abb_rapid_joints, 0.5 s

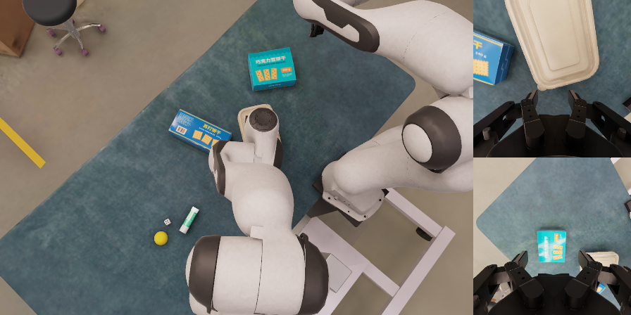R joints -15 -18 -9 -135 -3 117 58, 408 -438 316, 0 0 -100, -81 58 0, 85. L joints -61 3 9 -150 -3 151 -45, 261 -84 95, -4 2 -100, -76 -65 1, 52. Camera 119 156 1233, 16 -16 -97, -71 -71 0
T_ROB_R: MoveAbsJ [-15.3,-18.0,-8.5,-134.6,-3.0,116.8,58.0], vmax, fine, tool0;
T_ROB_R: g_MoveTo 85.0;
T_ROB_L: MoveAbsJ [-60.5,3.0,8.9,-150.3,-2.9,151.0,-45.2], vmax, fine, tool0;
T_ROB_L: g_MoveTo 51.9;

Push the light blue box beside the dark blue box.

T_ROB_L: MoveAbsJ [-60.8,0.2,9.6,-149.6,0.4,149.0,-48.8], vmax, fine, tool0;
T_ROB_L: g_MoveTo 85.0;
